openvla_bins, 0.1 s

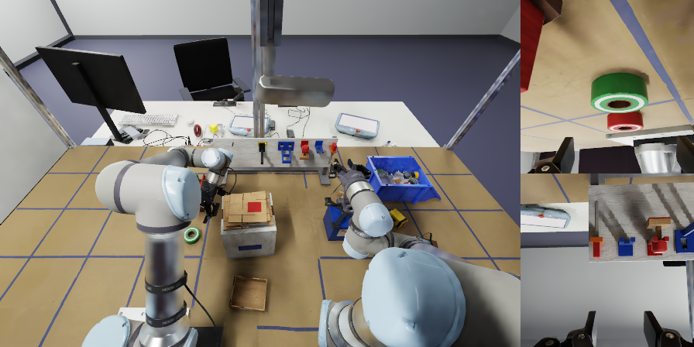R 304 -41 827, 3 -54 84, -100 -2 2, 46. L -278 198 972, -40 92 -2, 87 37 -34, 87. Camera 926, 0 -68 -73

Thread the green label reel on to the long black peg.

128 128 128 128 128 128 135 125 137 131 128 130 130 255
